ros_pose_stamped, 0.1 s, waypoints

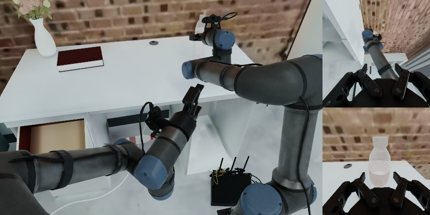R 799 -348 102, 94 -1 -35, -1 -100 -1, 88. L 249 -154 159, 76 -65 10, -7 6 100, 87. Camera -272 73 603, 73 -14 -66, -19 -98 0
right_pose: {position: {x: 0.7987, y: -0.3477, z: 0.1016}, orientation: {x: 0.820, y: -0.007, z: 0.572, w: 0.001}}
right_gripper: {position: 0.0876}
left_pose: {position: {x: 0.2489, y: -0.1536, z: 0.1589}, orientation: {x: 0.611, y: 0.280, z: 0.309, w: 0.673}}
left_gripper: {position: 0.0873}

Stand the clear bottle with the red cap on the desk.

right_pose: {position: {x: 0.7150, y: -0.3465, z: 0.1345}, orientation: {x: 0.819, y: 0.007, z: 0.574, w: -0.013}}
left_pose: {position: {x: 0.2485, y: -0.1536, z: 0.1590}, orientation: {x: 0.612, y: 0.281, z: 0.310, w: 0.672}}
left_gripper: {position: 0.0876}
